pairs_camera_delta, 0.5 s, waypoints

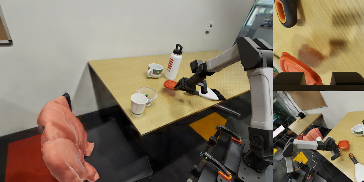R 252 -18 922, -34 44 83, -17 84 -52, 10. Camera 534, 14 -83 -55

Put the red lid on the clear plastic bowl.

position x=-2 y=-52 z=-10 rotation rx=+6.9 ry=-1.5 rz=+1.8 grip=-5
